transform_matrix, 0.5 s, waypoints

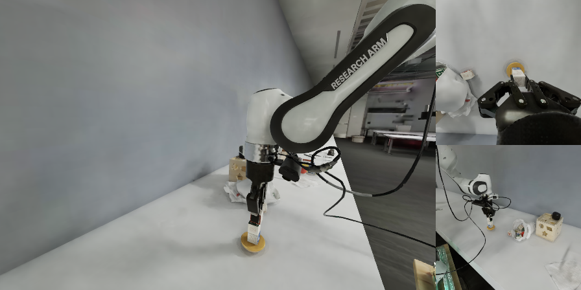R 450 162 105, 0 0 -100, -34 94 0, 30. Camera 222 522 391, 73 -65 -19, -66 -75 2
matrix: -0.942 -0.335 -0.002 0.450 -0.335 0.942 0.003 0.162 0.001 0.003 -1.000 0.105; gripper: 0.030

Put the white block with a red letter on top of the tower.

matrix: -0.935 -0.353 0.002 0.452 -0.353 0.935 0.003 0.167 -0.003 0.002 -1.000 0.104; gripper: 0.000
